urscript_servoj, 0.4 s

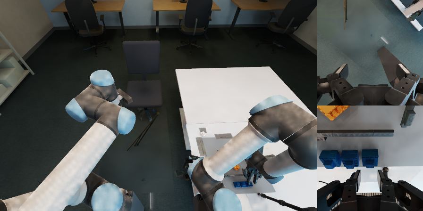R joints -240 -58 134 -146 -125 -58, 169 -552 59, -63 -5 -77, 7 -100 0, 30. L joints -204 -118 116 -88 -91 18, 321 250 444, -1 -1 -100, -66 -75 2, 85. Camera -82 32 1067, 64 2 -76, 4 -100 0
servoj([-4.1840, -1.0124, 2.3368, -2.5516, -2.1794, -1.0041]) # right
rq_move(164) # right
servoj([-3.5573, -2.0538, 2.0229, -1.5371, -1.5888, 0.3075]) # left
rq_move(0) # left

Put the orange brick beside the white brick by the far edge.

servoj([-4.1853, -1.1028, 2.3433, -2.4812, -2.1005, -0.9136]) # right
